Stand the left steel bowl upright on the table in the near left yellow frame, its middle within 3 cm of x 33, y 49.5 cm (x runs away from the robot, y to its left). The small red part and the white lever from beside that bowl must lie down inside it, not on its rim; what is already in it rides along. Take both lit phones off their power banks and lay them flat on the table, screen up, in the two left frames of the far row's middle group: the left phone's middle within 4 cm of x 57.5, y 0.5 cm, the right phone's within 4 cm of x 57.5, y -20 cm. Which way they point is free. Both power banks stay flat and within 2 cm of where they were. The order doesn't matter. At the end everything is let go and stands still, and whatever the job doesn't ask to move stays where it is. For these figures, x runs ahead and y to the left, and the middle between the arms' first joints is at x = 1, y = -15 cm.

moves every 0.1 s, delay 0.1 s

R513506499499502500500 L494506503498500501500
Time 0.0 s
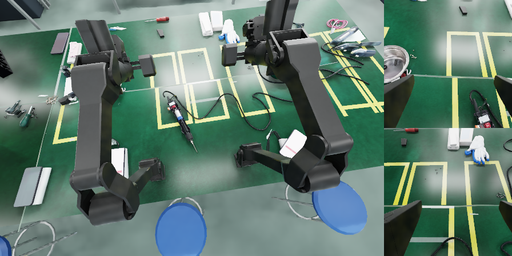C570 R539593358489562577599500515085 L442592344488562577598497518087

R525512498497505501500 L489512506496499502500
R543520497495509501500 L481521511492499503491
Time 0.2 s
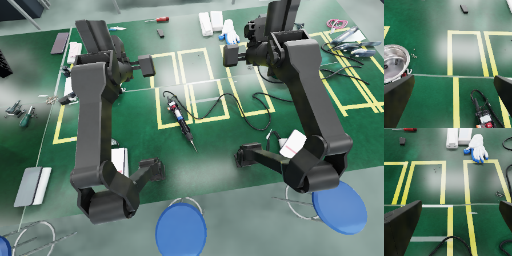C570 R544596358491564576599500511085 L440594345487564576598499519086

R553525496494510502500 L476526514490499504490
R561529495494511502500 L470530517489498505491
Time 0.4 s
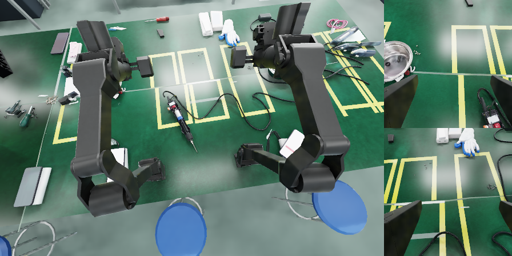C570 R555600357496567574600502504085 L435600347484569571598502519074

R561529495494512502500 L469532518488498505500
R561530491493513501500 L467533518488498505490
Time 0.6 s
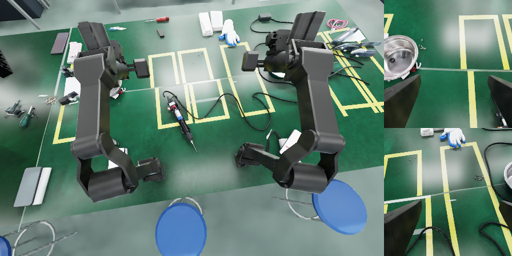C570 R567606356501570572600504495085 L429607351482574565598507520066

R559530487493513501500 L467533518488498505500
R557531479492513502500 L467534518488498505489
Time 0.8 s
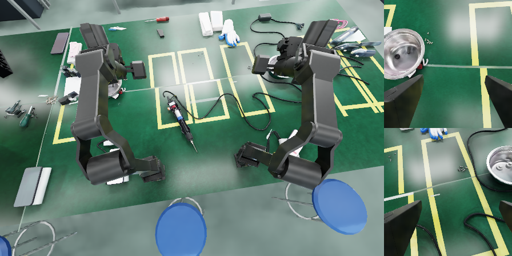C570 R579612354506573568599504486085 L422614354479579558597511520058

R555531474492514503500 L467534519488498505500
R549531464492515502500 L467533518488498506489
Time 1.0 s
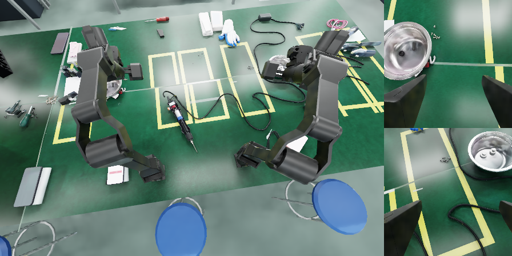C570 R588616350510576564598505479085 L418619357476582552597515520055

R544531458492515502500 L467533518487498506500
R536529450492514502500 L471530516488499505490
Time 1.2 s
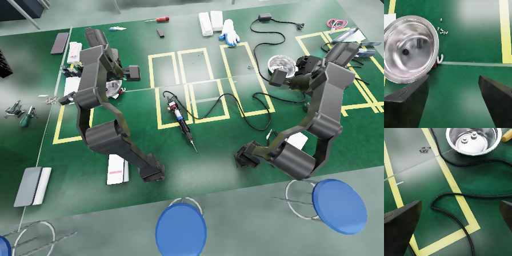C570 R597623343515580559595505468085 L411627361473585545596520520048

R530527445492514502500 L474527515490499504500
R520526440492513503500 L480520510493499503494
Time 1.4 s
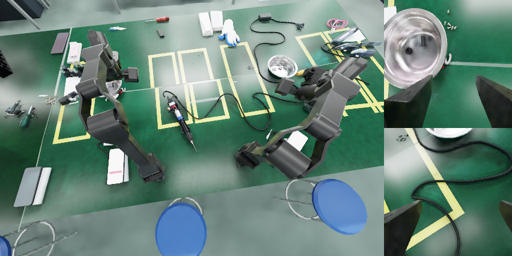C570 R606629330521584551590504457085 L404634365470588536595525518038

R515522438493513502500 L485514508495499502500
R508519435494512502500 L493506504
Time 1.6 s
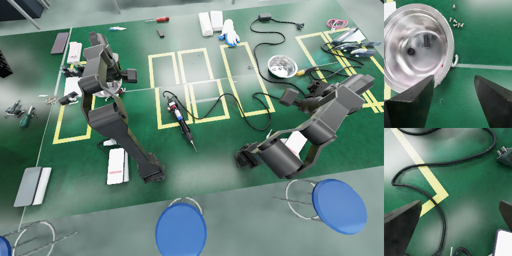C570 R609633321523586546587503451085 L402637366468589533595527518040

R504518434494511502500 L498501502
R500517437494510502500 L500498501
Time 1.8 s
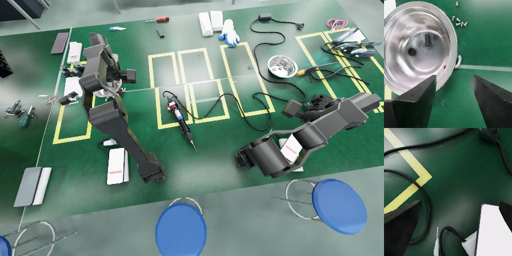C570 R611637304526588539581502442085 L401638366468589531594528518039

R499516439494509502500
R499512453495507501500
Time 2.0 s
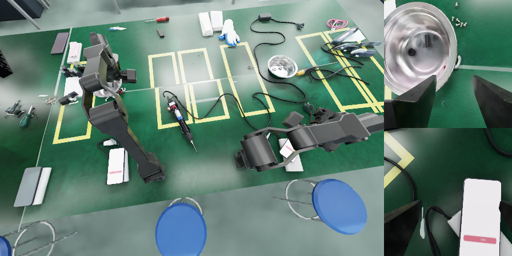C570 R611640292527590534577501437085 L401638366468589531594528518039

R500509465497506501500
R500504483499503500500
